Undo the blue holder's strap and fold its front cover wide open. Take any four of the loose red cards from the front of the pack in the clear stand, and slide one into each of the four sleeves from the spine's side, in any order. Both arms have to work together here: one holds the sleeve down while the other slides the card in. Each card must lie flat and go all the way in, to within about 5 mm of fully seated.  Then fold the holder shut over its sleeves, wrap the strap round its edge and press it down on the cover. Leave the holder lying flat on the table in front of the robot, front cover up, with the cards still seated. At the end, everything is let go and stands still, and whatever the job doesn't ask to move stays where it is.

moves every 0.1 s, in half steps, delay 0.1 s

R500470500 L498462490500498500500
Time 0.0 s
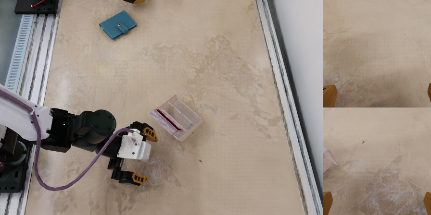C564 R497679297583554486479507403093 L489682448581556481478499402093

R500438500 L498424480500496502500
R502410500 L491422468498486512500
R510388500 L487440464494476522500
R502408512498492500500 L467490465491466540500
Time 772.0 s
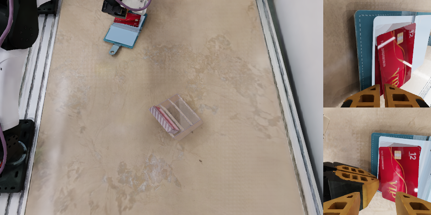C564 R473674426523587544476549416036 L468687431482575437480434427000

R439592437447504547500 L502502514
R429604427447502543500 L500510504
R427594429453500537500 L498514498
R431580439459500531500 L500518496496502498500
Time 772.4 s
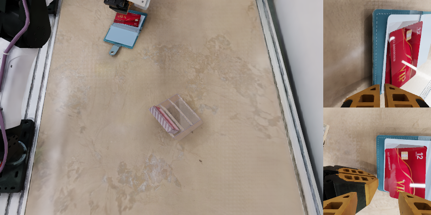C564 R474674427519591536470540413041 L469687434482576438480435427000

R435574447463500527500 L500520496
R441570451466498525500 L502516496
R445570453468498523500 L502514496496500496500
R445568455468498523500 L502512494
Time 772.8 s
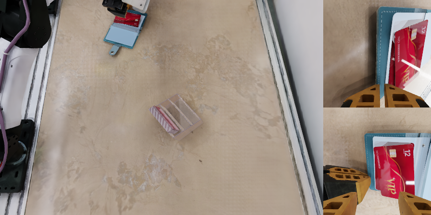C564 R473675425517593533468537413041 L469689434481576438480435427000

R447566459470496523500 L502508492494498496500
R447564461472496523500 L502502490494498498500
R447564461472496523500 L502502490494498498500
R445566459472494523500 L502502490494498498500
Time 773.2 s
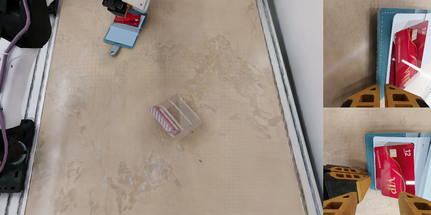C564 R473675425517593533468537413041 L469689434481576438479435427000

R445566459472494523500 L502502490494498498500
R445566459472496523500 L502502490494498498500
R445566459472496523500 L502502490494498498500
R445566459472494523500 L502502490494498498500
R445566459472494523500 L500502490494498498500
R445566459472496523500 L500502490
R445566459472496523500 L500500492
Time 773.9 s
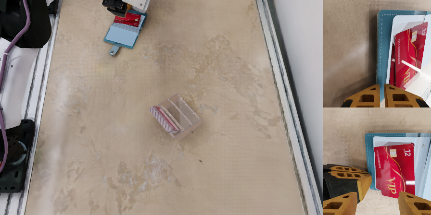C564 R473675425517593533468537413041 L469689434482576437479434427000

R445566459472494523500 L502498494
R445566459472494523500 L500498494
R445566459472496523500 L500498494
R445566459472496523500 L500500496
R445566459472496523500 L500500496
R447566459472494523500 L500498496
R445566459472494523500 L500498494
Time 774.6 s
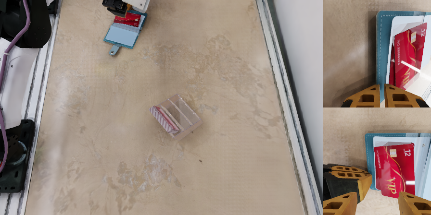C564 R473675425517593533468537413041 L469689434482575437479434428000

R447562459472496523500 L500498496
R449558461474496522500 L500498496
R449556463474496522500 L500498496
R449554463476496522500 L498500496
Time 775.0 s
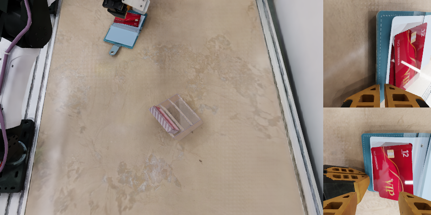C564 R472676424516593532468535412041 L469689434483575436479434428000

R449554463476496522500 L500498496
R449552463476496522500 L500500496
R449552463476496522500 L500500496
R449552461474496522500 L500500496
R449552461474496522500 L498500496
R449552463476496522500 L498506494
R451552465476496522500 L498512492
R451552465476496522500 L498516492498498502500
R451552463476496522500 L498514492
R451550465476496522500 L498514494
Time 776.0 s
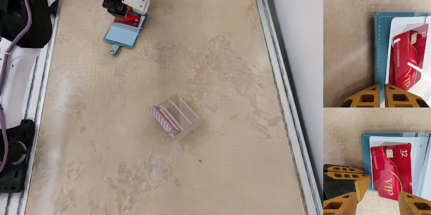C564 R472677424516594531468535412041 L469690433483575436479433428000

R451550465476496522500 L498512496
R451548465476496522500 L498512496
R451548465478496520500 L498510496
R451546467478496520500 L498508498
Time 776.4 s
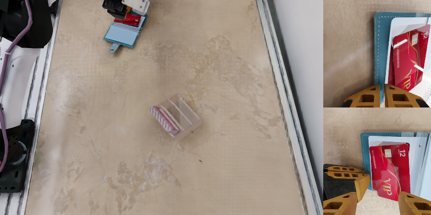C564 R472677424516594531468534412041 L469691433483574435480433429000

R451546467478496520500 L498504500502500500500
R451546465478496522500 L498504500
R451546465476496520500 L498506500
R451546465476496520500 L498506500
R451546465478496520500 L498506500
R453546465478496520500 L498506500
R453546465478496520500 L498506500
R451548463476496522500 L498506500
R451546463476496520500 L498504500
R453546463478496520500 L500504500
R453546465478496520500 L498504500
R451546463476496522500 L498504500
R451546463476496520500 L498504500
R453546463478496520500 L498504500
R453546465478496520500 L500504500
R453546463478496520500 L500504500
R451546463476496522500 L498504500
R451548463476496522500 L500504500
R451546465478496520500 L498504500
R453546465478496520500 L498504500
R453546465478496520500 L500504500
R451548463476496520500 L500504500
R453546463476496520500 L498504500
R451546463476496522500 L498504500
R451546463476496522500 L500504500
R453546465478496520500 L498504500
R451536465480496518500 L498504500
R447522461486496516500 L498504500
R443516457486496516500 L498504500
R445510461488496516500 L498504500
R454490475494496512500 L498504500
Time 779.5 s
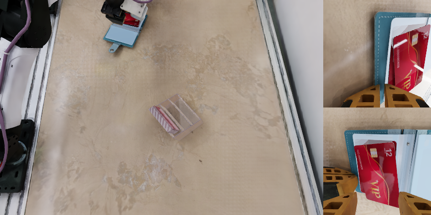C564 R470681421514595527467530411041 L469691433483574435480433429000

R458484483496496510500 L498504500
R456490479492496512500 L500504500
R456498477490496514500 L500504500
R456502475490496514500 L498504500
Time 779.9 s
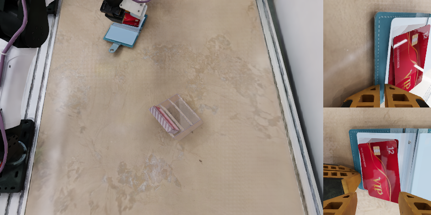C564 R470679422515594529467533411041 L469691433483574435480433429000

R456500475490496514500 L498504500
R456502475490496514500 L498504500
R456502475488496514500 L498504500
R456502475488496514500 L500504500
R456502473488496514500 L498504500
R456502475488496514500 L498504500
R456502475488496514500 L498504500
R456502475488496514500 L500504500
R456502473488496514500 L500504500
R456502473488496514500 L498504500
R458502473488496514500 L500504500
R463502471488498514500 L498504500
R463502471488498514500 L498504500
